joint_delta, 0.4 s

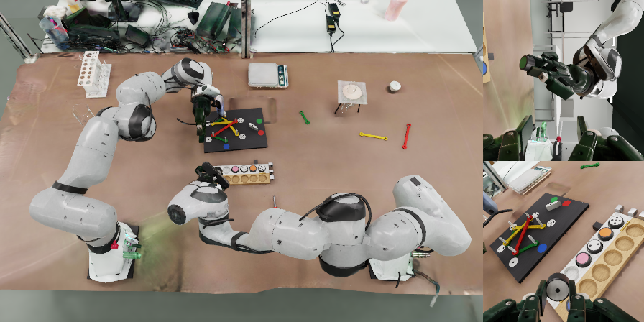R joints 116 62 -49 -78 -5 113 135, 244 129 113, 71 -28 -65, -60 -72 -35, 29. L joints -15 75 -18 -47 -29 43 48, 374 195 171, -100 -3 -1, -1 0 100, 55. Camera -300 28 1286, 45 0 -89, 0 -100 0

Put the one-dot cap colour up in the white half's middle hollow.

R575551462490378480442471 L500493500487500506503501
